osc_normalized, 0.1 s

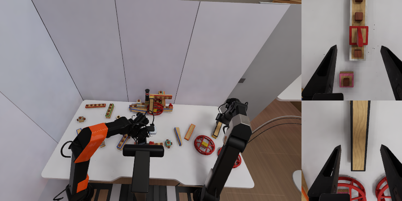R 398 -516 87, 23 -16 -96, -56 -83 0, 53. L 251 -14 86, 6 -50 -86, -99 -14 1, 60. Camera -100 -13 808, 70 -1 -72, 3 -100 4

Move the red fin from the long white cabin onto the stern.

[0.000, 0.000, 0.000, 0.000, 0.000, 0.000, -0.10, 0.005, 0.003, 0.003, 0.000, -0.002, 0.008, -0.24]
